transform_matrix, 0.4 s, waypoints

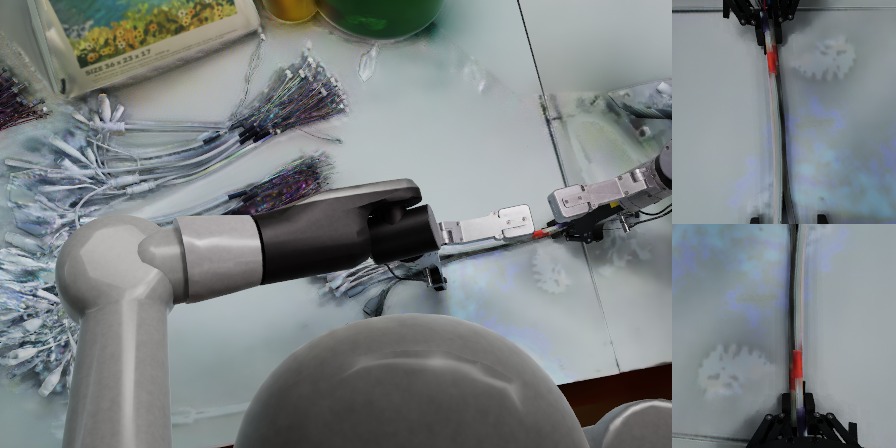R 311 -378 14, -5 48 -88, 99 10 -1, 12. L 294 -171 19, 1 -31 -95, -100 -1 -1, 56. Camera 108 23 1088, 25 -5 -97, -19 -98 0
right matrix: -0.087 0.995 -0.054 0.311 0.873 0.102 0.478 -0.378 0.481 -0.005 -0.877 0.014; gripper: 0.012
left matrix: 0.007 -1.000 0.008 0.294 -0.950 -0.009 -0.311 -0.171 0.311 -0.005 -0.950 0.019; gripper: 0.056

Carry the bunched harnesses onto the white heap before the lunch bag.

right matrix: -0.085 0.995 -0.050 0.311 0.872 0.099 0.479 -0.378 0.482 -0.003 -0.876 0.014; gripper: 0.000
left matrix: 0.020 -1.000 0.008 0.292 -0.960 -0.022 -0.279 -0.158 0.279 -0.002 -0.960 0.021; gripper: 0.057
